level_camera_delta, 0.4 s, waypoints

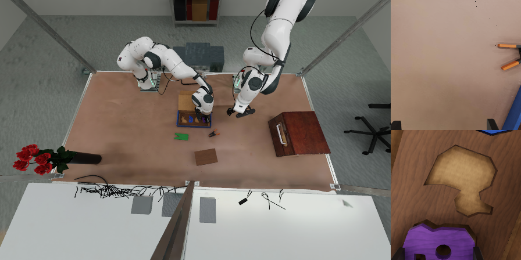R 85 1037 449, 1 100 0, -26 0 97, 66. L 294 824 406, 0 100 0, -95 0 -32, 79. Camera 1063, -1 95 31, 100 1 0

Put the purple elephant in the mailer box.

R497500502500500501459 L500500500500500500501
